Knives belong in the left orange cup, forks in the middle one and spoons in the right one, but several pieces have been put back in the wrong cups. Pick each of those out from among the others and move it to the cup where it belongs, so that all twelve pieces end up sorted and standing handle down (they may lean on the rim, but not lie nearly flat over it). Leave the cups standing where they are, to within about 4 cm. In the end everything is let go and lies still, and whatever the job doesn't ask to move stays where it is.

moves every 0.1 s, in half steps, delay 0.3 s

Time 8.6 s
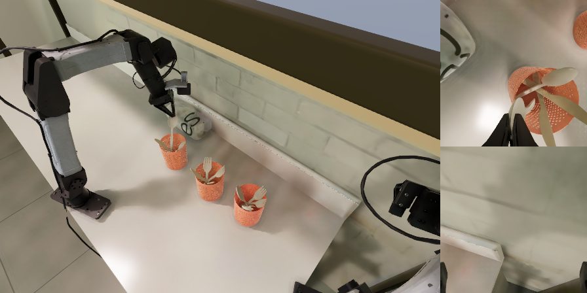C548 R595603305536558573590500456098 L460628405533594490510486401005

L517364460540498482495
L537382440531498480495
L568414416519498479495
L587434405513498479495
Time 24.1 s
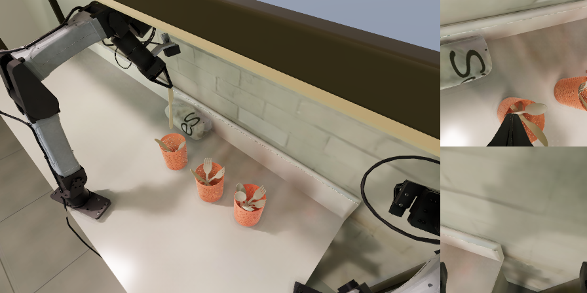C548 R595603305536558573590500456098 L459608411555584501545472415001

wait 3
L501502493507500497499
L504510483513500494499
L503532477515500494499
L505542481516500491499
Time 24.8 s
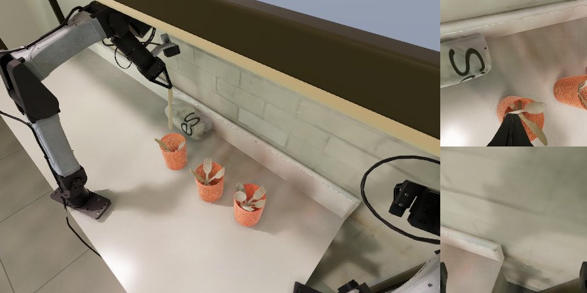C548 R595603305536558573590500456098 L459608411554584501545472415001

L509556485514498492499
L511566491512498493499
L512566493510496493499
L512562493510496493499
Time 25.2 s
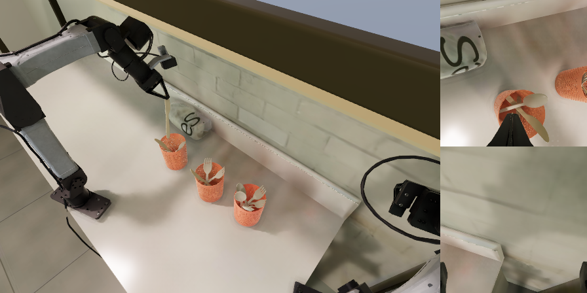C548 R595603305536558573590500456098 L456617404555584501543473414001

L512556493510496493499
L510552493511496495499
L509542496511496495499
L510532498509496496499
